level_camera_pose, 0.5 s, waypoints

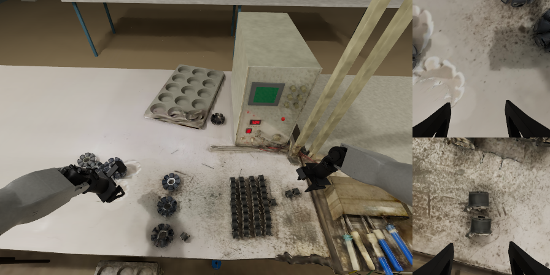R 425 802 415, -34 94 -7, -21 -1 98, 55. L -349 755 366, 25 93 28, 74 0 -67, 55. Base. Camera 861, 0 76 65, 100 0 0
R606700354466594493479499598055 L413689341525593528574500433055 B500500500

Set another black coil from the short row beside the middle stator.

R607702354466594493477499597055 L413689341525593528574500432055
